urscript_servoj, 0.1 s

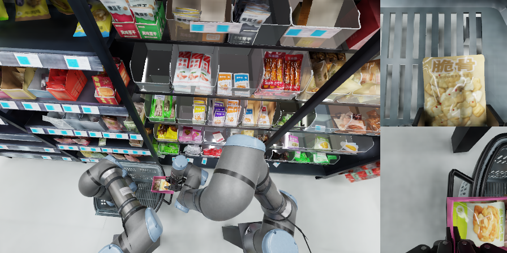R joints -30 -130 -122 -14 102 -113, 322 97 549, -15 17 -97, 13 98 15, 5. L joints -50 -197 -76 -7 100 -135, 392 527 64, -24 2 -97, 11 99 0, 74. Camera 114 27 1622, 51 -5 -86, -7 -100 1
servoj([-0.5279, -2.2757, -2.1226, -0.2413, 1.7878, -1.9690]) # right
rq_move(242) # right
servoj([-0.8726, -3.4304, -1.3317, -0.1198, 1.7402, -2.3510]) # left
rq_move(41) # left

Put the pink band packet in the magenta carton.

rq_move(255) # right
servoj([-0.8710, -3.4254, -1.3352, -0.1206, 1.7375, -2.3486]) # left
rq_move(56) # left
